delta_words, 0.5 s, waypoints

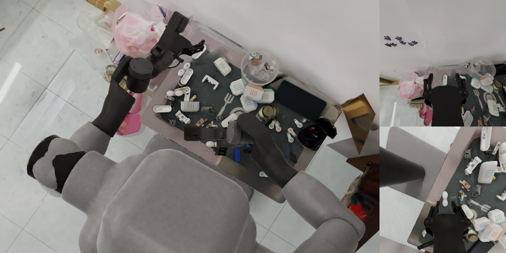R 89 1227 130, -20 98 1, 4 0 100, 38. L 7 1099 442, 52 56 64, 79 -4 -61, 72. Camera 1268, 0 99 15, 100 0 0

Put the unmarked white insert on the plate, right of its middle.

R left 1 down 26 away 2 ccw 1 tipright 1 close 1
